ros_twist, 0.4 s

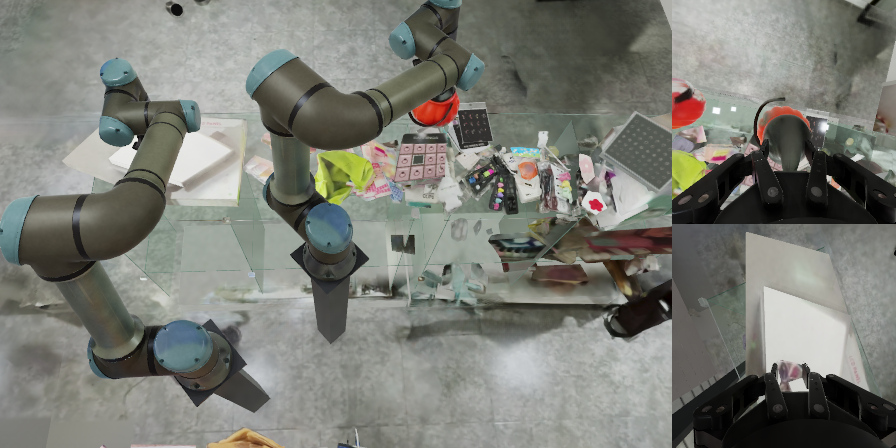R -538 45 136, 1 0 -100, -47 88 0, 41. L -136 746 228, 6 12 -99, 48 87 13, 60. Camera 395 -108 1390, -30 27 -91, 66 75 0

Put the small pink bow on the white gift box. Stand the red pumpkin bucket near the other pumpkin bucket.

right_twist: {linear: {x: -0.135, y: -0.084, z: -0.040}, angular: {x: 0.01, y: 0.01, z: 0.28}}
right_gripper: {position: 0.002}
left_twist: {linear: {x: -0.160, y: -0.174, z: -0.008}, angular: {x: 0.00, y: 0.00, z: 0.16}}
left_gripper: {position: 0.021}
